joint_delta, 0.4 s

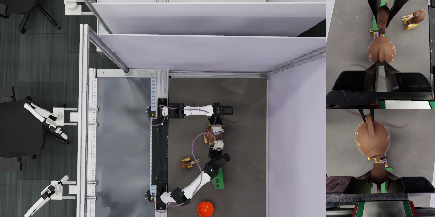R joints 42 119 112 -49 -20 -36, 360 62 155, 14 61 -78, 99 -13 8, 29. L joints 1 102 88 -70 56 84, 354 196 169, 7 -82 -56, -100 -9 -1, 13. Camera 56 289 2009, -3 2 -100, 100 1 -3

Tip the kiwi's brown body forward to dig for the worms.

R508523502497503500471 L500500500500500500487
